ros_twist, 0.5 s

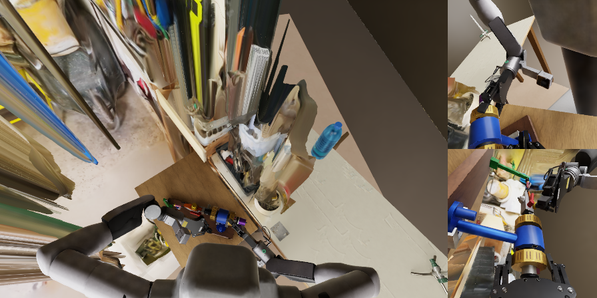R 287 -19 95, 66 73 19, -38 10 92, 59. L 243 72 90, -15 -82 -56, -78 44 -44, 0. Camera 37 12 1202, 47 2 -88, 5 -100 1

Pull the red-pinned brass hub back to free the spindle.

right_twist: {linear: {x: -0.006, y: -0.016, z: 0.000}, angular: {x: 0.00, y: 0.00, z: 0.00}}
right_gripper: {position: 0.017}
left_twist: {linear: {x: 0.001, y: 0.000, z: 0.000}, angular: {x: 0.00, y: 0.00, z: 0.00}}
left_gripper: {position: 0.000}
